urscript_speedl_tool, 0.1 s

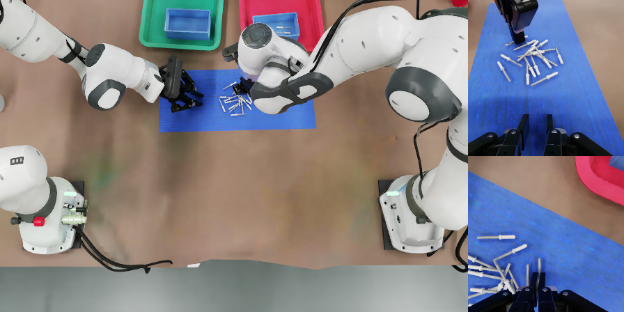R 43 1237 497, 1 100 1, 88 -1 47, 5. L -126 1240 471, 69 72 -8, -11 0 -99, 24. Camera 1257, -1 97 23, 100 1 0

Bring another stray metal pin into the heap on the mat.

speedl(in_tool([0.000, 0.000, 0.000, 0.00, 0.00, 0.00]), a=5) # right
rq_move(249) # right
speedl(in_tool([0.000, 0.000, 0.000, 0.00, 0.00, 0.00]), a=5) # left
rq_move(184) # left
